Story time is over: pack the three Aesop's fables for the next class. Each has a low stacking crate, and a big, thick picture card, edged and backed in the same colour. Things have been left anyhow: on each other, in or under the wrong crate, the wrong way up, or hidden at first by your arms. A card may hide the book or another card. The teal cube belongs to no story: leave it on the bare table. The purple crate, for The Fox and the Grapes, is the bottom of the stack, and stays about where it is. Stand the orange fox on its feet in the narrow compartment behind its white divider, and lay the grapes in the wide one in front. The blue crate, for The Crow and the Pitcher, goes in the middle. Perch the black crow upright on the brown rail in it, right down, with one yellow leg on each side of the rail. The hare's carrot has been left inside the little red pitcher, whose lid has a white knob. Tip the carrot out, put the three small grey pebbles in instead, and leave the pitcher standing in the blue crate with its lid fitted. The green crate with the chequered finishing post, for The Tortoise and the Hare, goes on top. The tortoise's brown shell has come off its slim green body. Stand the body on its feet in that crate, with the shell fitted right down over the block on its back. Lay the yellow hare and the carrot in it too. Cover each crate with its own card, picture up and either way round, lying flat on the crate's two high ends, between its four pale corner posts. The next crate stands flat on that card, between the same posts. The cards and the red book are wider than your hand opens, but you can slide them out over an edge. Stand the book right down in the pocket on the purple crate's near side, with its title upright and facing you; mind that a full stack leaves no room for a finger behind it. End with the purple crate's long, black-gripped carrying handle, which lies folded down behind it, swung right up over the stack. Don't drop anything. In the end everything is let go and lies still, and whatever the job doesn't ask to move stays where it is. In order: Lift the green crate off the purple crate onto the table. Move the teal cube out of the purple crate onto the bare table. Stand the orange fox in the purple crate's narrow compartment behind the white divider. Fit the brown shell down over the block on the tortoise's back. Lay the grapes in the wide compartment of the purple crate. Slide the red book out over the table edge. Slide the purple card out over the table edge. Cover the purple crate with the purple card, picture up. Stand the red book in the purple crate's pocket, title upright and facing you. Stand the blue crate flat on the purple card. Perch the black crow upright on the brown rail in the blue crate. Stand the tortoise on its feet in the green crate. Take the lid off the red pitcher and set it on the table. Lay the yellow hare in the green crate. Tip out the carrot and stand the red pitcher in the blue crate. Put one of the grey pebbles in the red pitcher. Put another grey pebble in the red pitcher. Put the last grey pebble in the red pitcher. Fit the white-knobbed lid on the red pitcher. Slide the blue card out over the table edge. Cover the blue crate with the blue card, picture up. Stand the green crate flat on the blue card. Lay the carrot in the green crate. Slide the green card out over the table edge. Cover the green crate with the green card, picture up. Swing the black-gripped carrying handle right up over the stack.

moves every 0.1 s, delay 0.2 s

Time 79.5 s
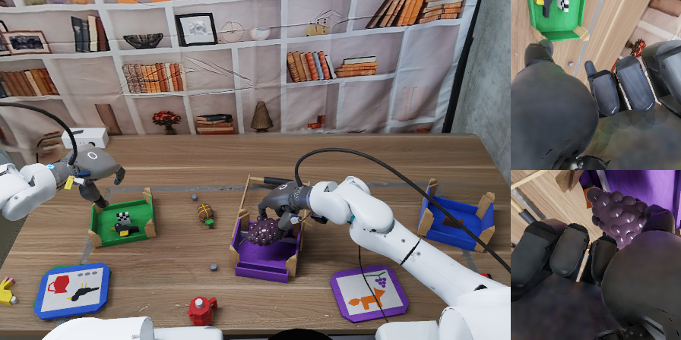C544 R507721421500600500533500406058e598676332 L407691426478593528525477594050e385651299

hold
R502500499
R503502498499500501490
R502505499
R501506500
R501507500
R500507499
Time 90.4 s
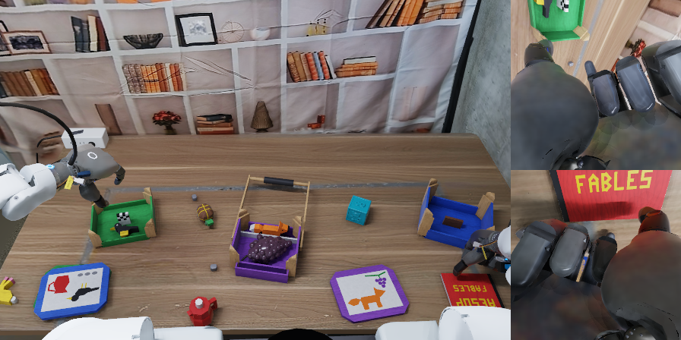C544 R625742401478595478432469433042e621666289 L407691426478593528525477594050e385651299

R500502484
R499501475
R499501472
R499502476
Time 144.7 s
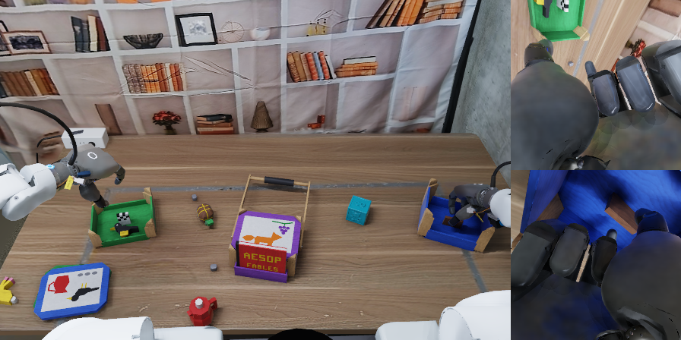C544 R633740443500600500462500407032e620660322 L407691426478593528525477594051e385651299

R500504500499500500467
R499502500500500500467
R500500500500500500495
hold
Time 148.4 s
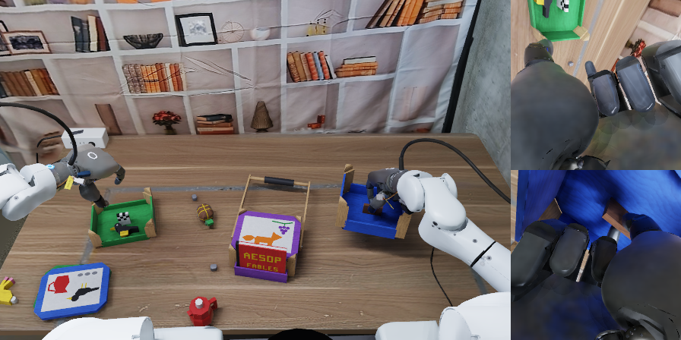C544 R566717433501600498472498404007e617666319 L407691426478593528525477594051e385651299

R470494500501499500496
R459493498501497501496
R474494499
R475494500
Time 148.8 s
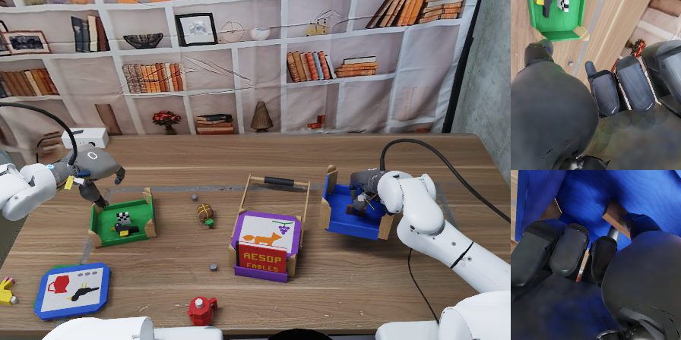C544 R555716431501600498473498404007e613669323 L407691426478593528525477594051e385651299

R470494500
R459493497501498501496
R474494499
R475494500
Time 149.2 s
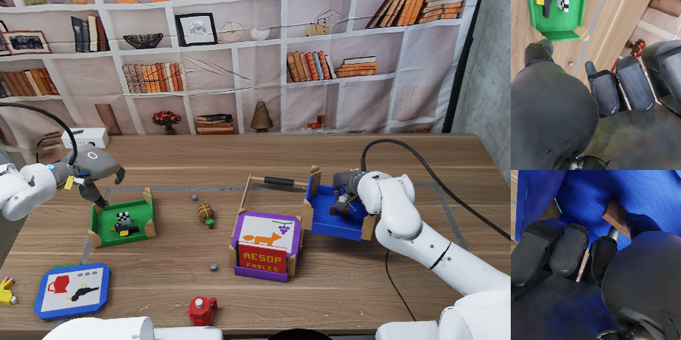C544 R544715430501600498474498403007e607672327 L407691426478593528525477594051e385651299

R470494500502499500496
R460494497
R475496498
R475495500
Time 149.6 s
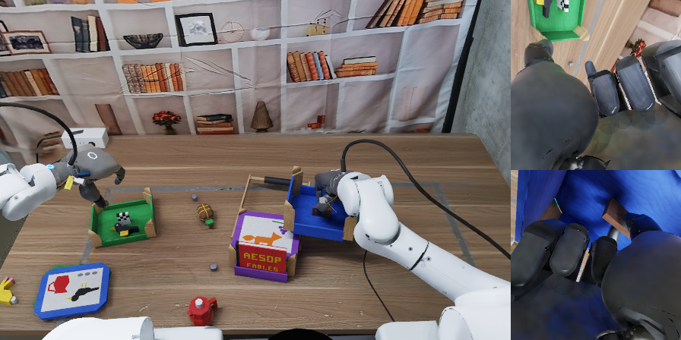C544 R531713428500600499476499403007e600674332 L407691426478593528525477594051e385651299

R471495500501499500496e485499517
R461494498e481498520
R476495500
R475495500501499500496
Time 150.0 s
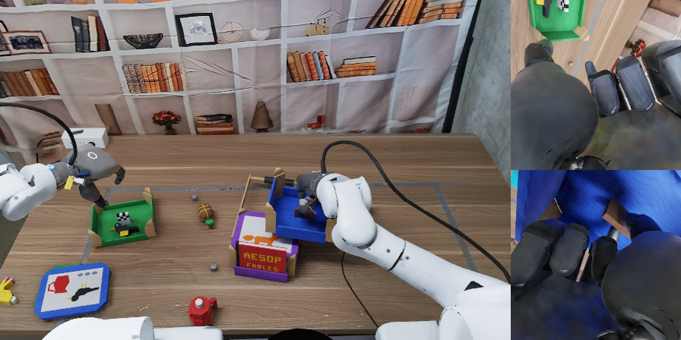C544 R521712427500600499477499403007e595675336 L407691426478593528525477594051e385651299

R473496499500499500496
R469496498
R476496500
R487497501e495494510
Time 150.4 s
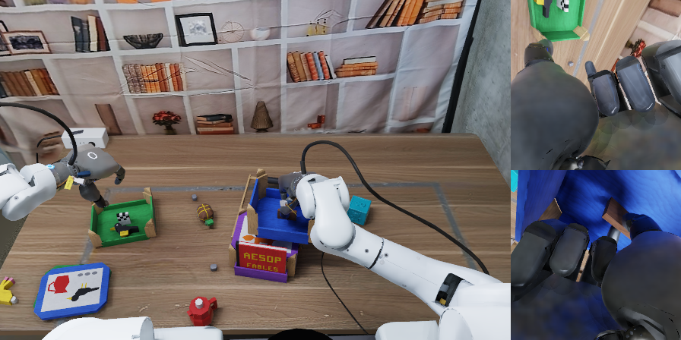C544 R511711425501600498479498402007e588675341 L407691426478593528525477594051e385651299

R490502501501499501496e499494508
R492504503
R492505501
R493504501
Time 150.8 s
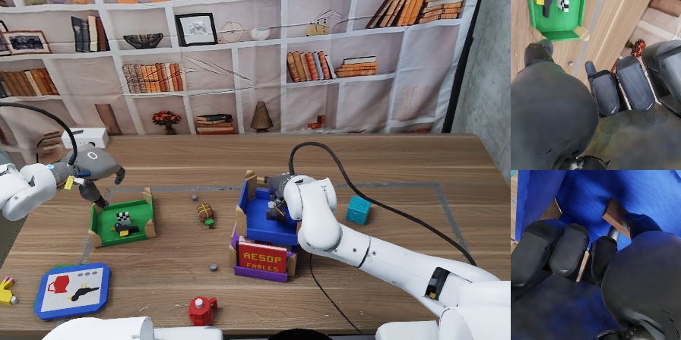C544 R506713425500600498480498402007e585674344 L407691426478593528525477594051e385651299

R494503502
R494504501
R494504501
R494504500501499500496e498498503
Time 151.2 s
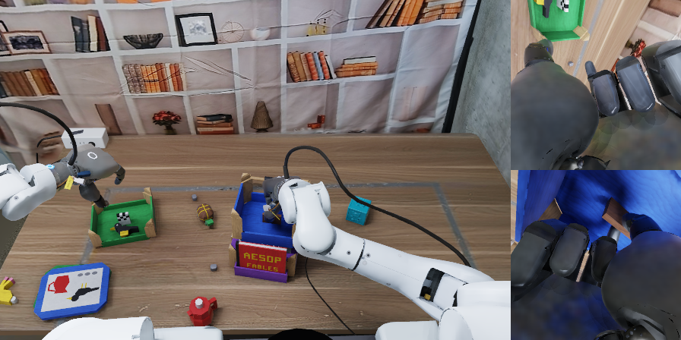C544 R504715425500600498480498402007e583675344 L407691426478593528525477594051e385651299

R496502501e500497503
R499499502
R501497504
R501497503
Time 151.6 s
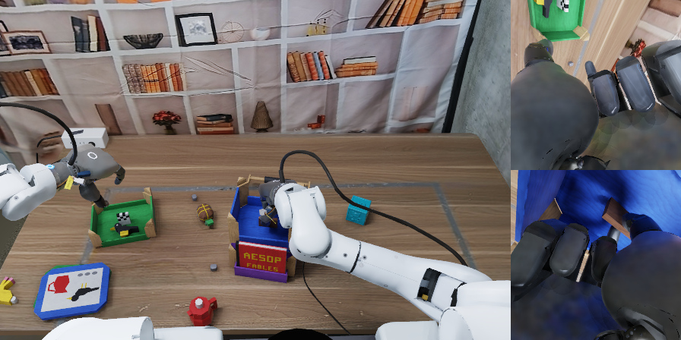C544 R502716424500600498481498402007e582675344 L407691426478593528525477594051e385651299

R501497503
R500498502
R500499501
hold
hold
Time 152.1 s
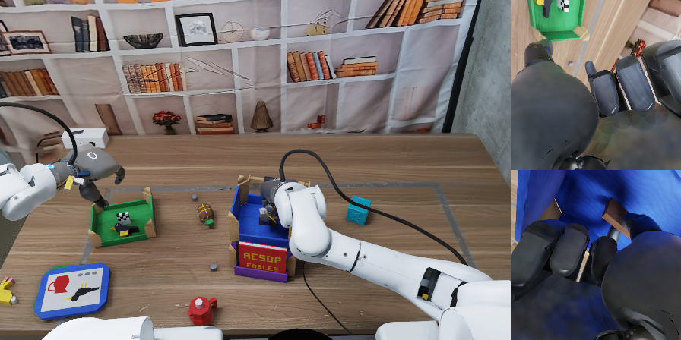C544 R502716424500600499481499402007e582675344 L407691426478593528525477594051e385651299

hold
R499500498
R499500496500501499496
R498501493499502499496
R496501493
R497504496
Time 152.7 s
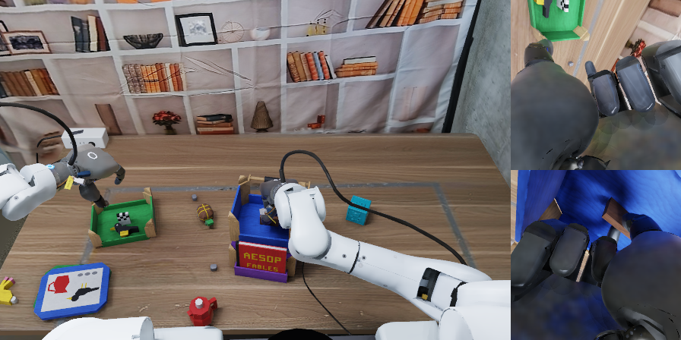C544 R502716423501600499479499402007e582675345 L407691426478593528525477594051e385651299

R499506498
R499506498
R499507498
R499508499
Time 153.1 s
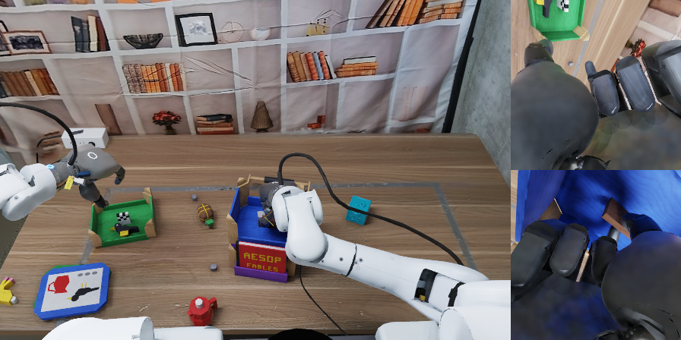C544 R502717423501600499479499402007e581675344 L407691426478593528525477594051e385651299

R499507498
R499507498
R499507499
R499506499
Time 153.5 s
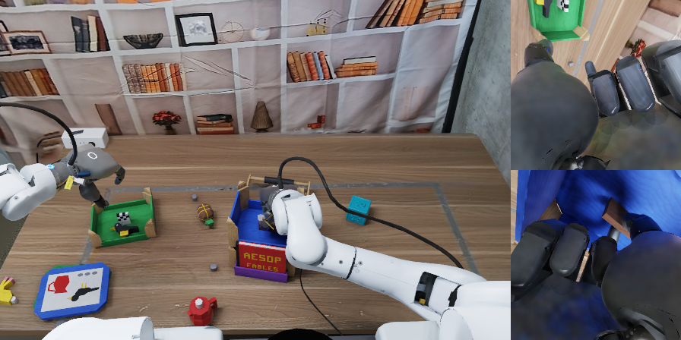C544 R502719423501600499479499402007e581676343 L407691426478593528525477594051e385651299

R499504499
R499503499
R499504499
R499505499
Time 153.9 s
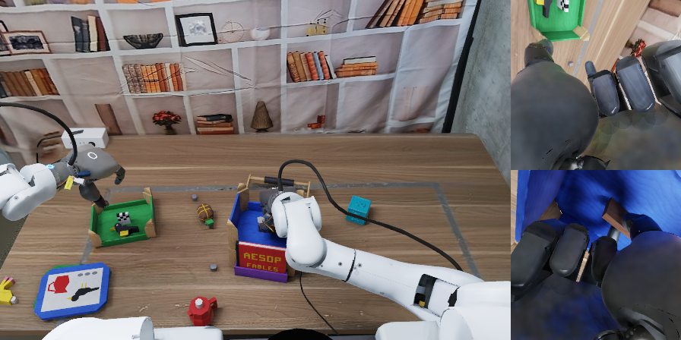C544 R501721423501600499479499402007e581677343 L407691426478593528525477594051e385651299

R499503499
R500502499
R500502498
R500502498
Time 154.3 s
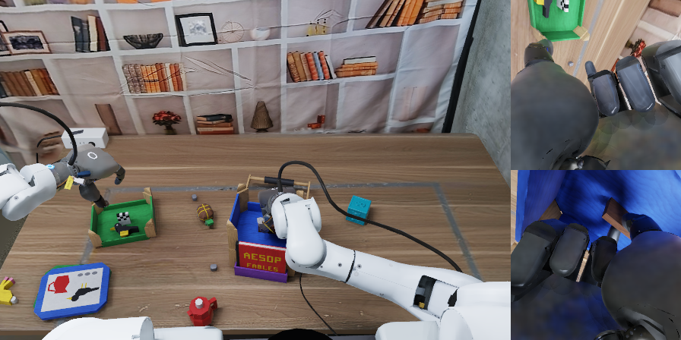C544 R501722423501600499479499402007e581677342 L407691426478593528525477594051e385651299

R500502498
R500502498
R500502499
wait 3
R500501499500500500514
R500501499500500500513
R500501499499500500509
hold
R500498502
R500498502
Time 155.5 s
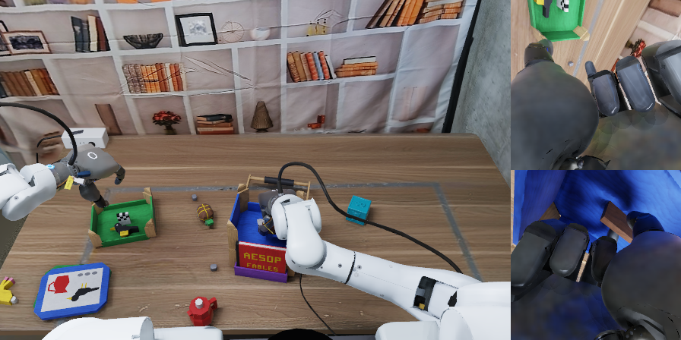C544 R501723422501600498479498402015e581677342 L407691426478593528525477594051e385651299

hold
hold
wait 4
R500493500 L501510512496497499480
R500485500 L503519523492493499480
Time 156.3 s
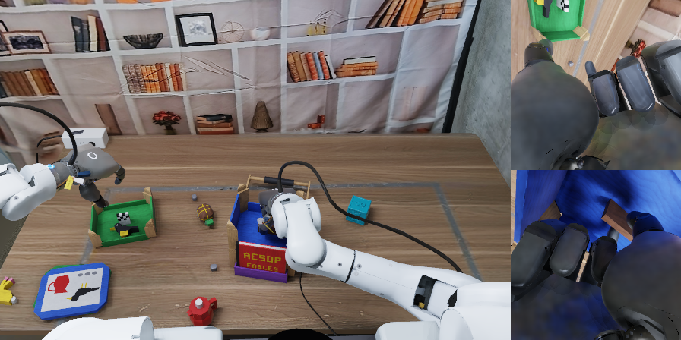C544 R501722422501600498479499402015e581677343 L407691426478593528525477594051e385651301

R499482501 L504519525492492500493
R500475501499499505500 L506516524494493499490
R500468500496499510500 L506519522493493499489
R502463503497500511500 L505520520492493499500
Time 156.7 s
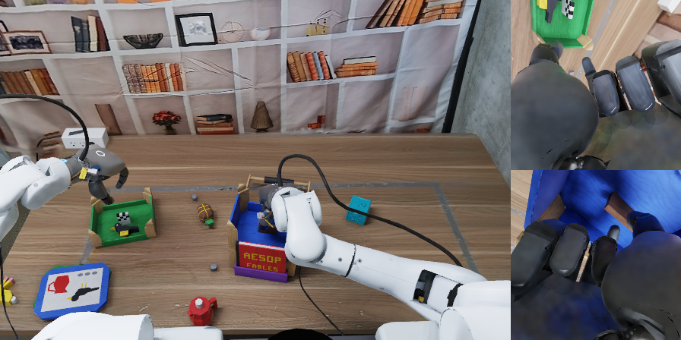C544 R501715422497600495480494402015e582675345 L407701435477596513514490598023e388654311

R502462504497500511500 L505522516493492499500
R502462503496499512500 L503525513493492499500
R503463504496499512500 L504527509492493499500
R505464509496500512500e514488505 L503530506491492499500
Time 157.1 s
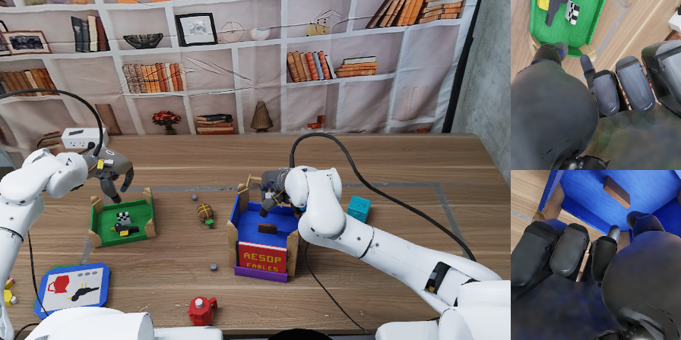C544 R501702422483598488483485403015e586672346 L408710440477597502504499600021e392657319

R506464511496500513500e514487506 L502532505491491499500
R507465515498500511500 L503531503492492499500
R508467518497500511512 L503531502492493499500
R508469521495500512512 L502533501491492499500
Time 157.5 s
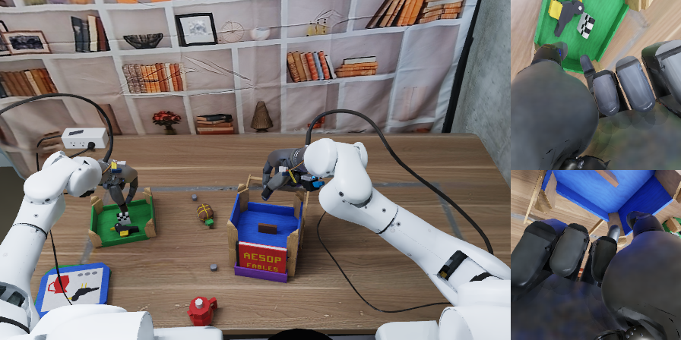C544 R501689425467592481487476404016e590669348 L408722441479597487492512599021e398661326

R509472521496501511506e506490507 L501531501492492500500
R509473524497501511512e506488508 L502516501496496500500
R511474526497500511511 L502504501
R512476527496500511506
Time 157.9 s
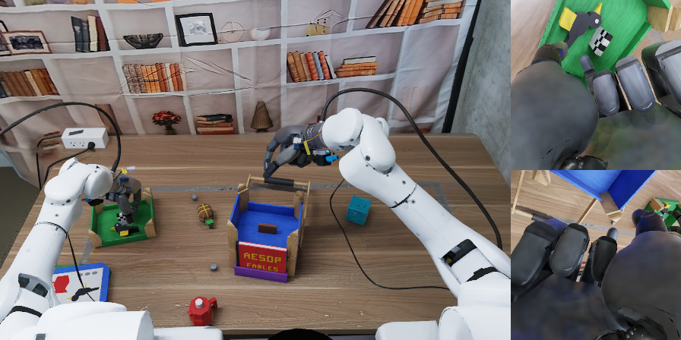C544 R503678431453584474494467406032e591666350 L409734441482595476484521596021e403663331

R508485518497501507500
R506488514498501505500
R503488511498499506500e504490506
R505488513498500506500e505489506
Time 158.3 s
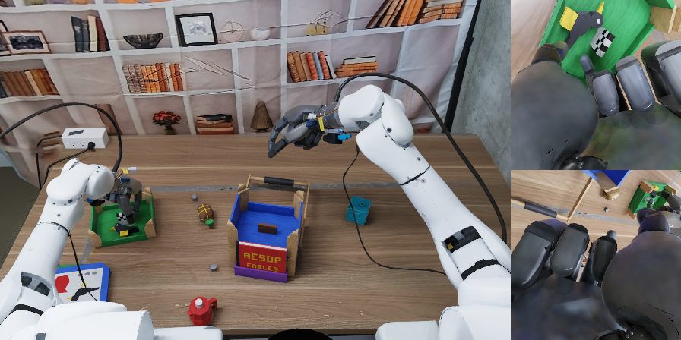C544 R505671439444577470498462408037e591662353 L409733441482595476484521596021e403663331

R507491513499501503500
R504493509499501503500
R503494507
R502495506499500502500
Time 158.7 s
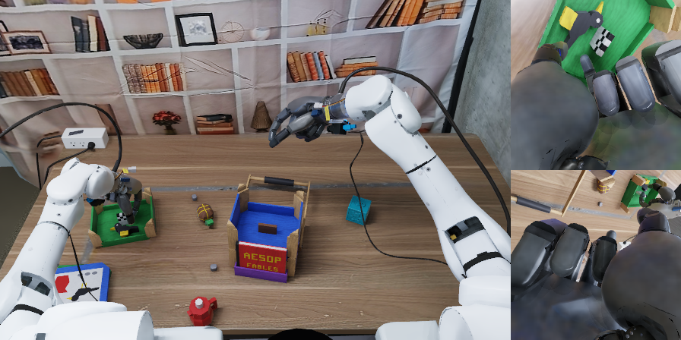C544 R507667444439572468501459409037e591660355 L409733442482595476484521596021e403663331

R502495506499499503500
R502494506499500503500
R503496505e505492503
R501497503e505493502
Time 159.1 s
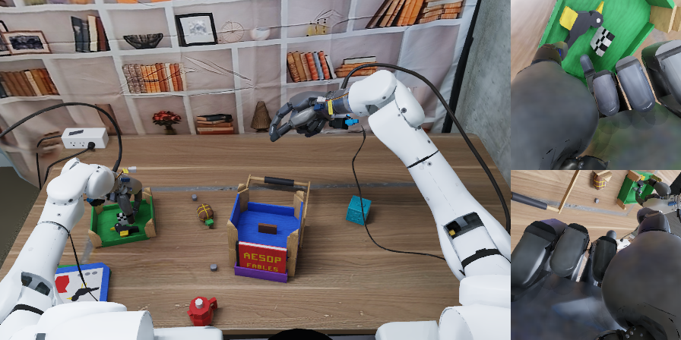C544 R507665446437570466503458409037e591659356 L409733441482595476484521596021e403663331

R502500502
R501502501
R501502500
hold
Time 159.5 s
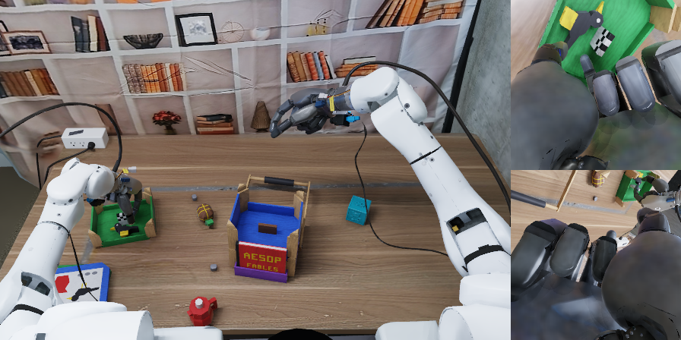C544 R507665446436569466502458409037e592657356 L409733441482595476484521596021e403663332

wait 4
L500503500
L500506501
L499507501
L500507501500499500500
L500506500
L500507500
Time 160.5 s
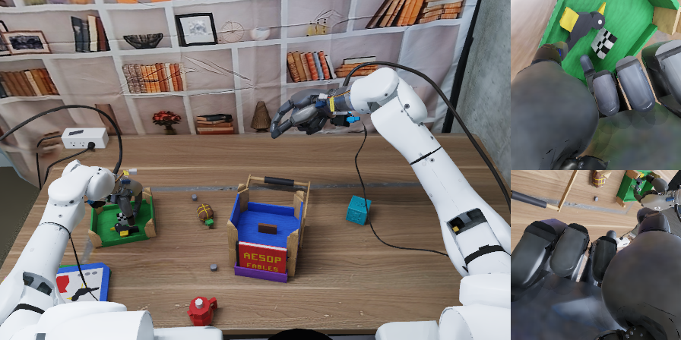C544 R508665446436569466502458409037e592657356 L409736442482595475483522596021e404664332

L499508500
L499509499
L500509499
L500507500
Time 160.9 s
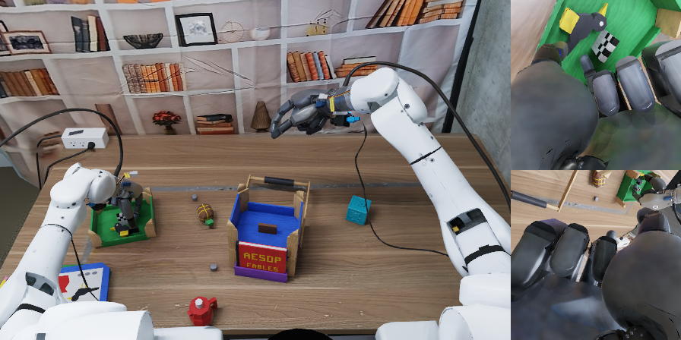C544 R508665446436569466502458409037e592657356 L408738442482595475482521596021e405664332

L501507500
L500507500
L500507500
L500508500
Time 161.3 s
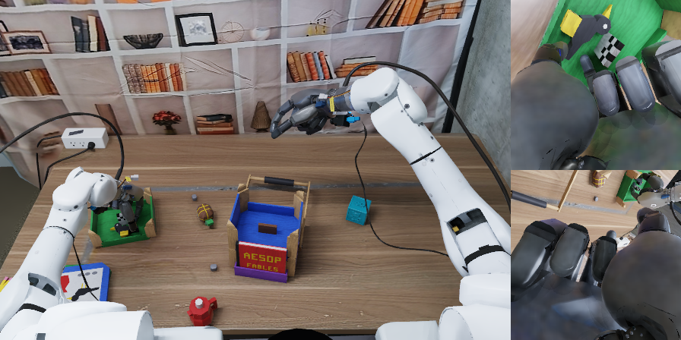C544 R508665446436569466502458409037e592657356 L408741442482595475482522596021e406665333

L501507500
L500503500500500500479
L500501501500500500479
hold
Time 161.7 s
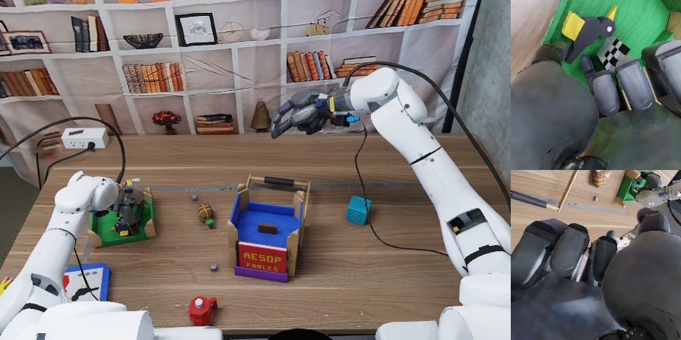C544 R508665446436569466502458409037e592657356 L409744442482595475482522596006e406665333

hold
hold
hold
hold
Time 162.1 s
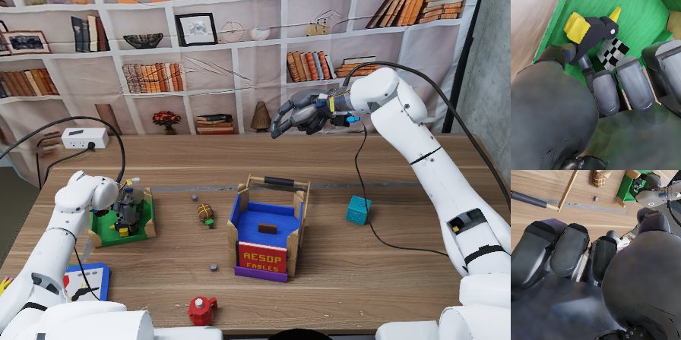C544 R508665446436569466502458409037e592657356 L408743442482595475482521596005e406665333

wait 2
L500490500
L500480500
L501462502
L501451502503500500497
L517453502509505502497
L531462499514510504497
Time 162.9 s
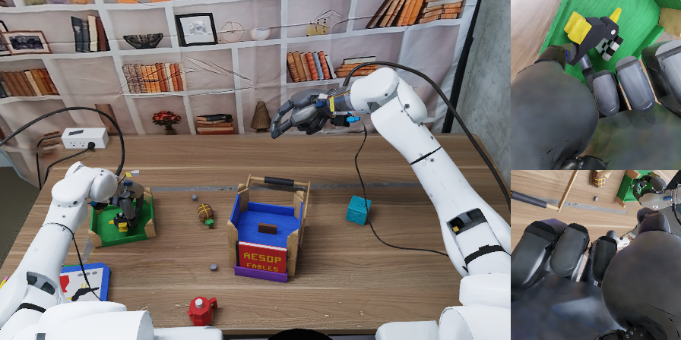C544 R508665446436569466502458409037e592657356 L411729442481596478484519597005e403664329

L539475494514511504497
L535482493512510504497
L527488494509507503497
L527487495510507503497
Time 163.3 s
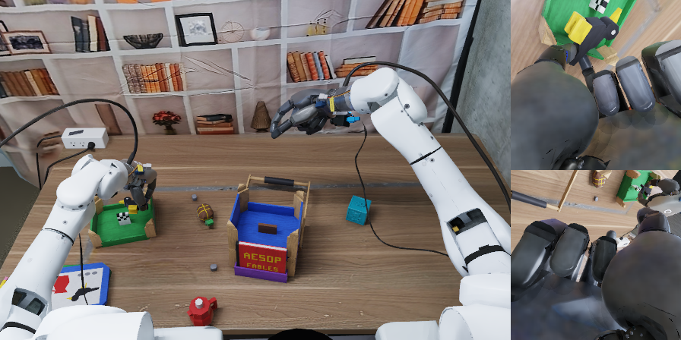C544 R508665446436569466502458409037e592657356 L423720442474597496496503600004e400666323

L530485496511508503498e494501486
L528487496509508503498e494500489
L527489495509508504498
L531487495511509503498
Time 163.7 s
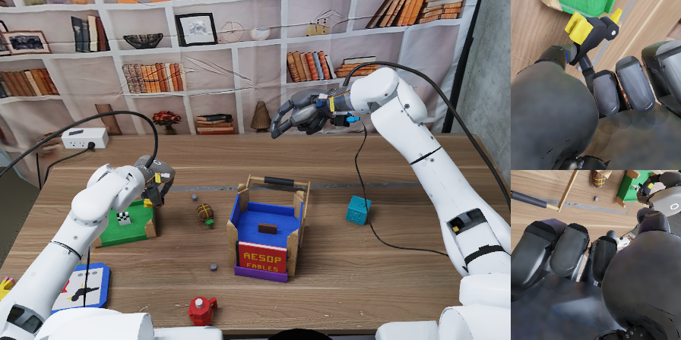C544 R508665446436569466502458409037e592657356 L434714441470595513506489599004e399668318

L529489495509508502498
L528489494509507503498
L531486496511508503498
L530488495509508502498
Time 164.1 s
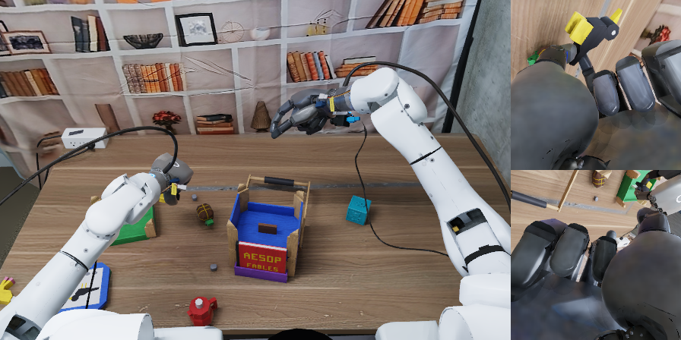C544 R508665446436569466502458409037e592657356 L445709441467590529518475595004e399669314

L529489495509508503498
L532486496511508503498
L530488495509508502498
L530489495509508502498
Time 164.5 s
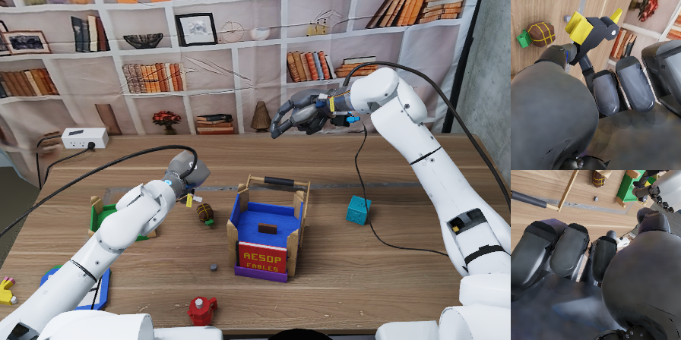C544 R508665446436569466502458409037e592657356 L457703441467582546530463588004e400670312

L531486496511508503498
L530488495509508502498
L530488495509508502498
L531485497511508503498
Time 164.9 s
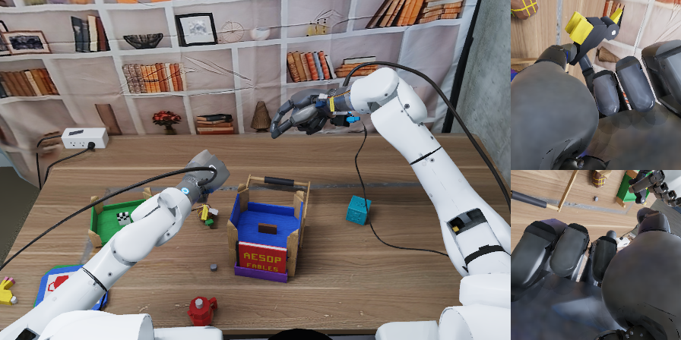C544 R508665446436569466502458409037e592657356 L469698439469572562543452577004e401672312

L530486496510508502498
L530486497510508502498
L532483498511508503498
L529486497509507502498
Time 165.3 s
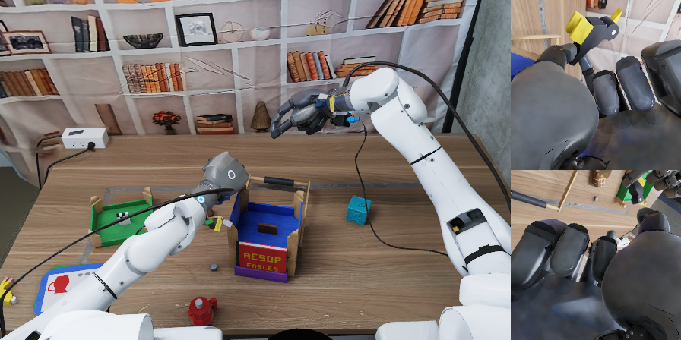C544 R508665446436569466502458409037e592657356 L481693439473560575554444563004e403674313

L528485498509508502498
L528484499510508502498
L526485499510507502498
L515491499505504501498
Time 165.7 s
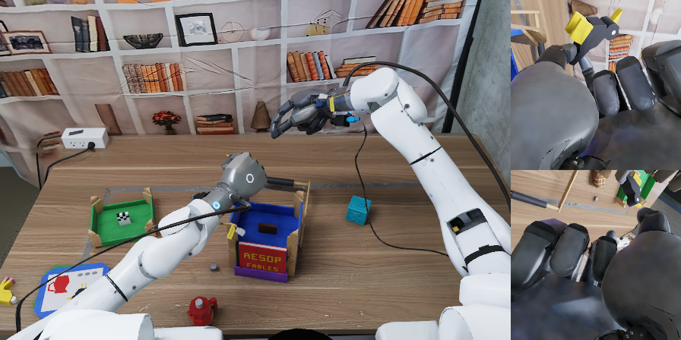C544 R508665446436569466502458409037e592657356 L491689438479550584562440550004e405675314

L512493500504503500498
L512491501505503501498
L513492499505503501498
L511492500504503501498
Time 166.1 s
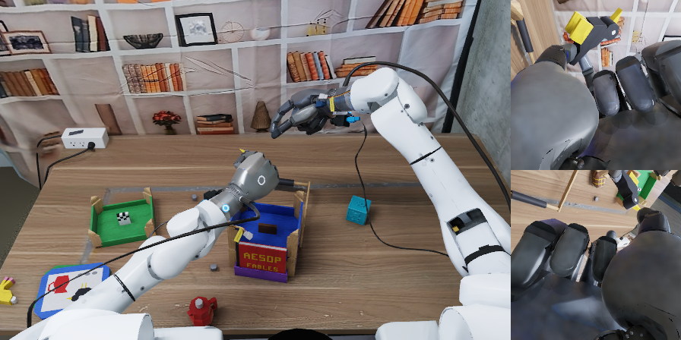C544 R508665446436569466502458409037e592657356 L498686438483543589566438542004e407676316

L508494500503502500498
L506494501503502500498
L507494501503502500498
L506493501503501501498
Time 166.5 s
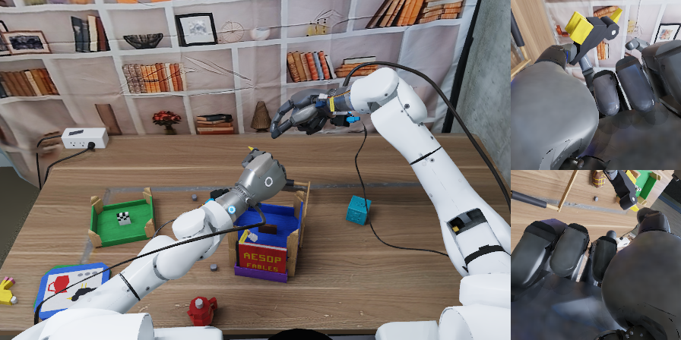C544 R508665446436569466502458409037e592657356 L502685437486539591568437537004e408676317

L506493500503501501498
L504495500
L502496501
L500496501
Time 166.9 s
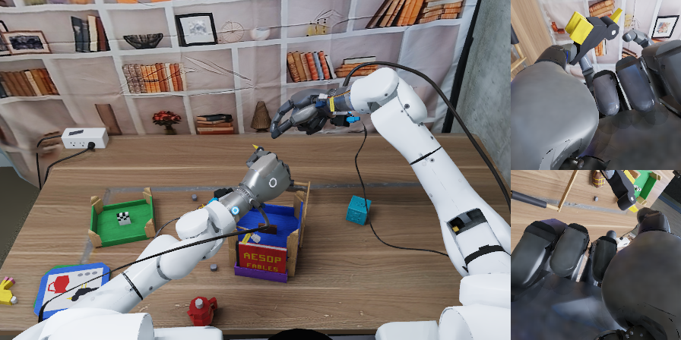C544 R508665446436569466502458409037e592657356 L504684437487536593570437534004e409677318

L500497501
L500497501
L500497501
L499497501
L499498501
hold
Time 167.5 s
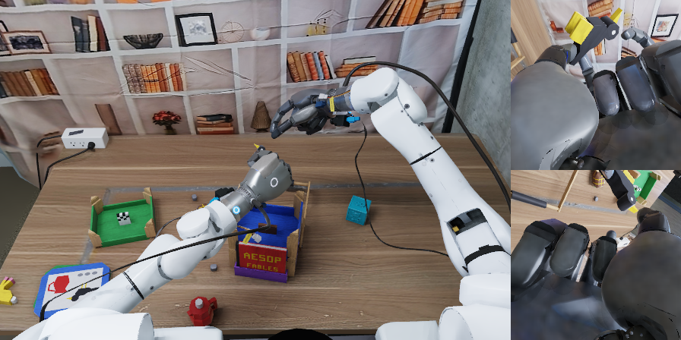C544 R508665446436569466502458409037e592658356 L504683437487535593570437534004e409677318

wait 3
R499502499499501502500
R497505498498502503500
R496507497498502503500
R495506497498502503500
R496505497498502504500
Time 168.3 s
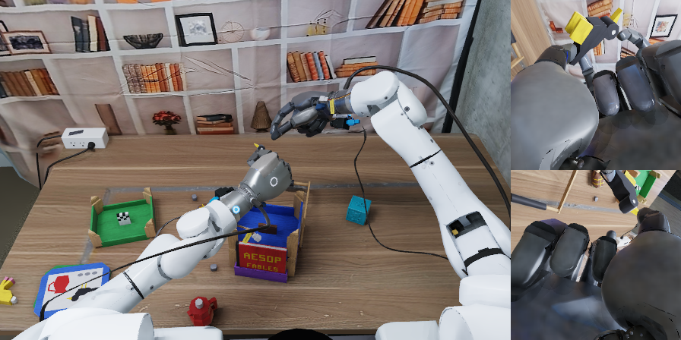C544 R507667446434567467501456410037e591659355 L504683438487535593570437534004e409677318

R497504497498502503500
R497505497498502502500
R496504497499502503500
R495505497499502503500
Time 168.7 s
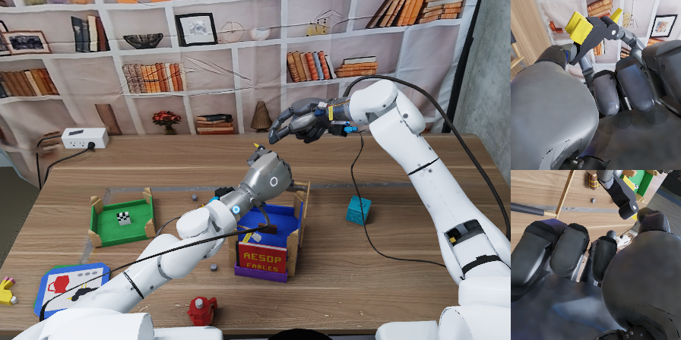C544 R506669445430563467500454411037e591662353 L504683438487535593570437534004e409677318

R495506496498502503500
R495506496498502503500
R496504497499501502500
R496504498
